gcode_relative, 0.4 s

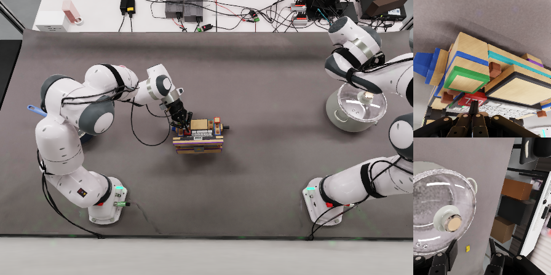R 468 -685 314, -14 -74 -66, 21 -67 71, 47. L 302 139 68, -60 -39 -70, 54 -84 1, 1. Camera -154 26 1214, 34 1 -94, 1 -100 -1

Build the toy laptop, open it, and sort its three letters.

T1 G91 G1 X-0.3 Y-1.9 Z-0.7 A0.2 B0.1 C-0.1 S46.5
T2 G91 G1 X-0.4 Y0.0 Z0.0 A0.0 B0.0 C0.0 S0.0
